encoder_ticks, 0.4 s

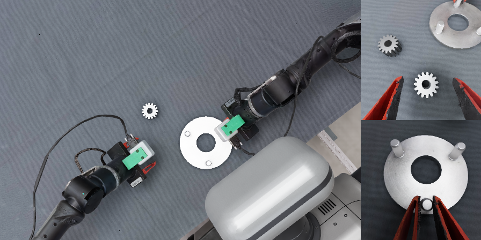R joints -1 134 -44 -48 -51 4, 236 -61 26, 3 65 -76, 100 -1 2, 14. L joints -12 126 -55 14 43 26, 318 139 59, -1 -64 -77, -100 2 -1, 66. Camera 265 63 1344, 5 -4 -100, -62 -79 0
2032,3577,1553,1503,1472,2089,14,1911,3479,1420,2204,2537,2347,66

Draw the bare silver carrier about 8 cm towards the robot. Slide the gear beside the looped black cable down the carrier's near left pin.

2026,3576,1560,1494,1468,2094,0,1949,3495,1372,2195,2511,2396,66
